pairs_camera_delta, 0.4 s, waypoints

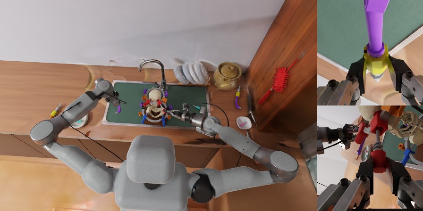R 40 35 1144, -84 -20 50, 44 28 85, 20. L -305 -41 1303, -5 14 99, -80 59 -13, 27. Camera 1227, 0 -55 -84

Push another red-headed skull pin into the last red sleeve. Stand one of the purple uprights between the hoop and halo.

R: position x=-5 y=-7 z=+7 rotation rx=-0.3 ry=+0.1 rz=+0.0 grip=-11 | L: position x=+0 y=+0 z=+0 rotation rx=-0.1 ry=+0.0 rz=+0.0 grip=-11
